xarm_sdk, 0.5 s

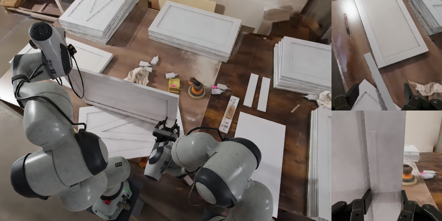R 431 132 162, 98 6 -19, 6 -100 0, 52. L 412 680 441, 31 38 -87, 91 -40 15, 77. Camera -43 -15 1203, 44 17 -88, 36 -93 0
right.set_servo_cartesian([430.7, 131.6, 161.5, 179.4, -78.8, 3.9])
right.set_gripper_position(501)
left.set_servo_cartesian([411.8, 680.2, 441.3, 170.5, -27.5, 70.8])
left.set_gripper_position(741)

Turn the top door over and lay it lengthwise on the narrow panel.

right.set_servo_cartesian([430.8, 131.7, 161.5, 179.1, -78.8, 4.2])
right.set_gripper_position(107)
left.set_servo_cartesian([419.2, 591.2, 439.2, 176.8, -26.6, 86.8])
left.set_gripper_position(740)
